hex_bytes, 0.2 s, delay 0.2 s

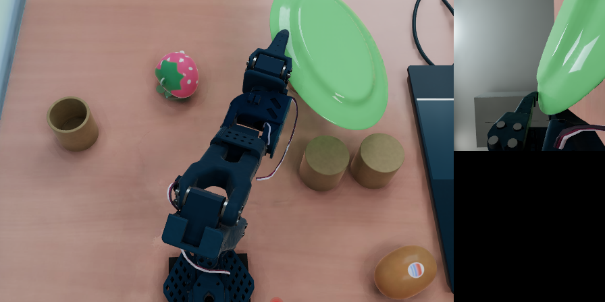R 72 484 404, 33 1 94, -3 100 0, 4. Camera 650, 0 89 45, 100 0 0

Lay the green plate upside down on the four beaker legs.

8188797D37CB84275AFFF
